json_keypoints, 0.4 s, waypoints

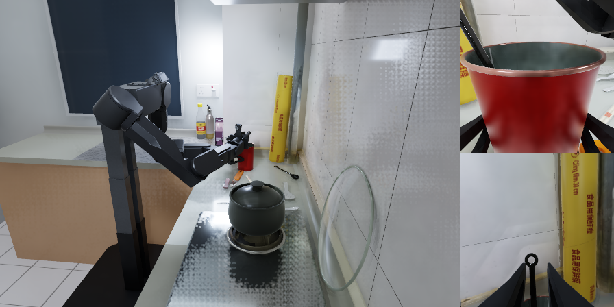R 436 307 197, 37 89 25, 93 -36 -9, 23. L 429 305 69, 97 -25 0, -25 -97 0, 85. Camera 516 -1138 614, -11 93 -34, 99 11 0
{"right": {"points": [391.5, 199.6, 167.6, 416.6, 314.7, 198.9, 456.3, 299.1, 195.1]}, "left": {"points": [312.7, 335.2, 69.1, 415.6, 254.1, 68.8, 442.1, 356.0, 69.2]}}

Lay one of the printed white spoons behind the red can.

{"right": {"points": [365.8, 130.5, 198.1, 389.6, 248.3, 228.3, 445.5, 222.4, 221.6]}, "left": {"points": [312.7, 335.2, 69.1, 416.6, 257.8, 68.8, 441.2, 352.3, 69.2]}}
